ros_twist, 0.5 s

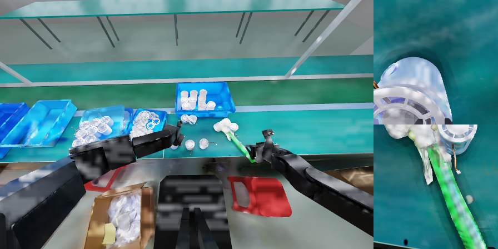R 380 -298 183, 63 12 -77, 17 -98 -1, 57. L 444 99 71, 2 -1 -100, -34 -94 0, 13. Base. Camera 215 24 692, 50 1 -87, -1 -100 -1

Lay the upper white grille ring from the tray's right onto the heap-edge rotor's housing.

right_twist: {linear: {x: 0.000, y: 0.000, z: 0.000}, angular: {x: 0.00, y: 0.00, z: 0.00}}
right_gripper: {position: 0.058}
left_twist: {linear: {x: -0.003, y: -0.004, z: -0.002}, angular: {x: 0.00, y: 0.00, z: 0.00}}
left_gripper: {position: 0.009}
cmd_vel: {linear: {x: 0.000, y: 0.000}, angular: {z: 0.000}}
